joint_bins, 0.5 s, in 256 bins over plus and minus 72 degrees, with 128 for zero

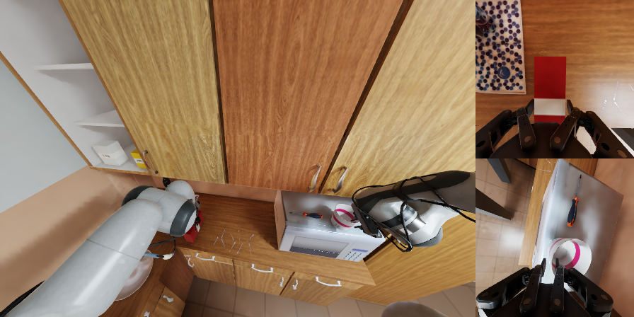R joints -71 21 36 -146 16 178 -148, 441 -572 418, 33 2 -94, 94 6 34, 26. L joints -14 81 17 -83 -58 161 52, 613 362 98, 10 -1 -99, -16 -99 0, 77. Camera 71 -9 1068, 82 3 -57, 2 -100 -2

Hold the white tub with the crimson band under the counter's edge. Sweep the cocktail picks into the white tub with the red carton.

131 130 125 129 127 129 128 0 129 131 128 132 129 128 127 104
